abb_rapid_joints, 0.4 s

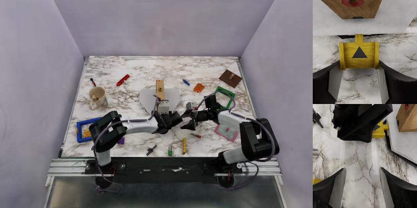R joints 13 83 34 -9 -66 -57, 225 -104 70, -1 94 -35, 100 1 0, 59. L joints -63 104 62 -27 -37 -56, 239 12 32, 68 1 -74, 1 -100 -1, 56. Camera -162 46 951, 50 -1 -87, -1 -100 1
T_ROB_R: MoveAbsJ [12.8,83.4,33.6,-9.2,-66.0,-57.4], vmax, fine, tool0;
T_ROB_R: g_MoveTo 59.3;
T_ROB_L: MoveAbsJ [-63.4,103.6,61.7,-26.7,-37.3,-56.3], vmax, fine, tool0;
T_ROB_L: g_MoveTo 56.0;

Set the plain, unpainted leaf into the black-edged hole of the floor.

T_ROB_R: g_MoveTo 59.7;
T_ROB_L: MoveAbsJ [-61.1,104.2,62.1,-23.6,-37.0,-53.3], vmax, fine, tool0;
T_ROB_L: g_MoveTo 53.7;
